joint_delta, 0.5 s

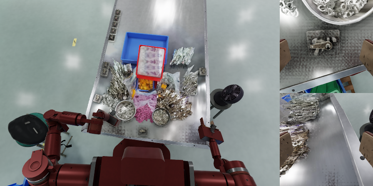R joints 60 -77 -73 -116 38 24 0, 330 -424 81, 91 -2 -41, -16 -93 -32, 74. L joints 27 70 -8 -122 -57 97 -70, 314 204 91, 16 -9 -98, -45 -89 1, 74. Camera 79 4 1167, 37 3 -93, 5 -100 -1

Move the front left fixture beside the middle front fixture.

R502500504495500508501500 L563478557527593448495500
